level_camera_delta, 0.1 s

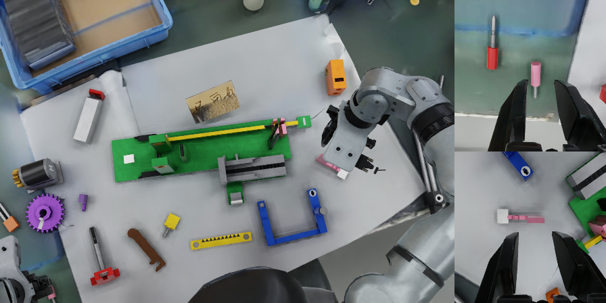R 194 740 140, -15 94 -31, -88 1 48, 32. L -333 774 -106, 1 100 0, 92 -1 39, 25. Camera 824, 0 98 18, 100 0 0

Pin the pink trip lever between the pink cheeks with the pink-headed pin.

R500500500500500500501 L497500499500498501501
